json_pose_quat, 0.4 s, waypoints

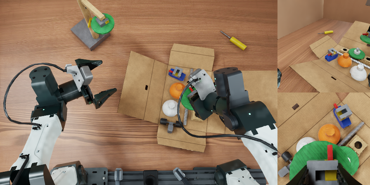R 248 -144 163, 45 36 -82, 61 -79 -2, 33. L 304 135 208, 44 -88 -16, -89 -45 1, 94. Camera 20 2 890, 32 4 -95, -1 -100 -5
{"right": {"position": [0.248, -0.144, 0.163], "rotation": [0.105, -0.903, -0.304, -0.284], "gripper": 0.033}, "left": {"position": [0.304, 0.135, 0.208], "rotation": [0.342, 0.651, -0.397, 0.549], "gripper": 0.094}}

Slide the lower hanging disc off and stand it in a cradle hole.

{"right": {"position": [0.226, -0.177, 0.136], "rotation": [0.094, -0.905, -0.308, -0.279], "gripper": 0.000}, "left": {"rotation": [0.340, 0.652, -0.396, 0.549]}}
